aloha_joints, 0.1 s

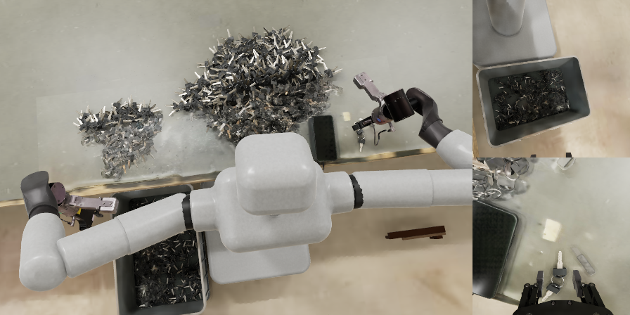R joints 31 104 -59 -124 100 54 -10, 242 -380 55, 7 8 -99, 30 -95 -5, 41. L joints -30 122 83 -102 -8 -35 -57, 24 540 62, -32 -21 -93, -94 17 29, 41. Camera -52 95 1350, 18 -3 -98, -12 -99 0
[-0.521, 2.132, 1.456, -1.772, -0.146, -0.615, -0.986, 0.58, 0.549, 1.820, -1.030, -2.172, 1.744, 0.951, -0.175, 0.58]

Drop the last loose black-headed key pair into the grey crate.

[-0.521, 2.132, 1.456, -1.772, -0.146, -0.615, -0.986, 0.58, 0.505, 1.845, -1.019, -2.204, 1.767, 0.910, -0.217, 0.58]
